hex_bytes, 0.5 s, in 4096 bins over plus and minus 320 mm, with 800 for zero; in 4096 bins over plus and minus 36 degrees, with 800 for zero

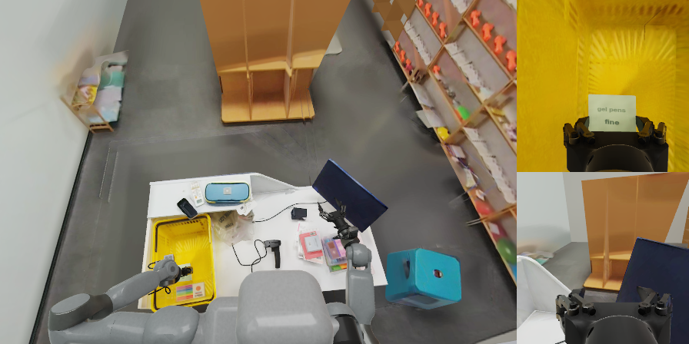R 319 1206 485, -28 29 92, 96 2 28, 89. L -408 1413 175, -5 99 13, 98 2 22, 79. Camera 1488, -1 88 47, 100 2 0

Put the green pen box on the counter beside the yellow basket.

8008008008008008000008038017D4800800800914
